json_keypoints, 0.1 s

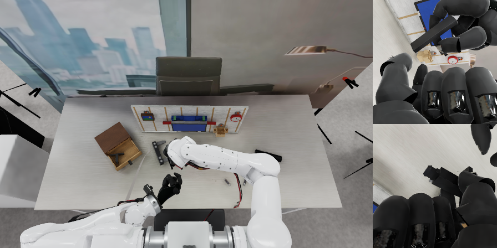R 337 68 228, -50 11 -86, -87 -9 49, 16, tips -14 -135 190, -6 -156 189, -19 -118 105, -9 -115 98, 5 -116 88. L 281 70 202, 82 4 -58, 24 -93 28, 15, tips -13 144 196, -9 161 189, -13 122 113, 1 121 103, 13 122 91. Camera 22 -5 1233, 45 1 -89, -2 -100 -2
{"right": {"points": [397.4, 54.9, 331.5, 352.9, 69.4, 219.6, 321.7, 66.2, 237.4], "thumb": [-14.0, -135.3, 189.7], "index": [-6.0, -156.3, 188.6], "middle": [-19.1, -117.5, 104.6], "ring": [-8.5, -115.4, 98.4], "little": [4.7, -116.2, 88.0]}, "left": {"points": [183.4, 65.7, 271.4, 285.4, 53.9, 206.9, 277.1, 86.3, 197.3], "thumb": [-13.4, 144.5, 196.2], "index": [-9.5, 161.0, 188.7], "middle": [-12.9, 121.8, 113.3], "ring": [1.4, 121.0, 102.8], "little": [13.3, 122.0, 90.5]}}

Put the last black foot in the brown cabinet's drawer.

{"right": {"points": [400.6, 52.8, 333.3, 350.3, 66.4, 224.8, 332.9, 64.7, 234.5], "thumb": [-14.1, -135.2, 189.8], "index": [-6.0, -156.4, 188.7]}, "left": {"points": [187.9, 60.7, 273.1, 292.2, 51.7, 211.8, 284.3, 86.2, 203.9], "thumb": [-12.9, 144.6, 196.1], "ring": [1.2, 121.0, 102.6], "little": [13.2, 122.0, 90.4]}}
